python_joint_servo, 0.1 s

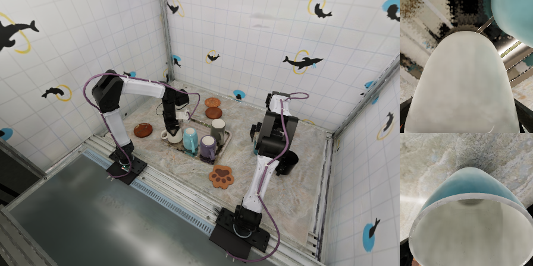R joints 9 123 106 -80 -1 -1, 387 -244 97, -9 -1 -100, 16 -99 0, 96. L joints -24 93 62 -61 0 21, 247 202 76, -2 1 -100, -68 -73 1, 73. Camera -249 -264 783, 58 34 -74, 51 -86 0
right.servo_j([0.158, 2.144, 1.858, -1.388, -0.011, -0.013])
right.gripper.move(0.096)
left.servo_j([-0.415, 1.621, 1.088, -1.066, 0.001, 0.366])
left.gripper.move(0.073)

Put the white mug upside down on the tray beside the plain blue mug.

right.servo_j([0.157, 2.118, 1.771, -1.243, -0.010, -0.020])
left.servo_j([-0.417, 1.650, 1.119, -1.056, 0.007, 0.356])
left.gripper.move(0.057)
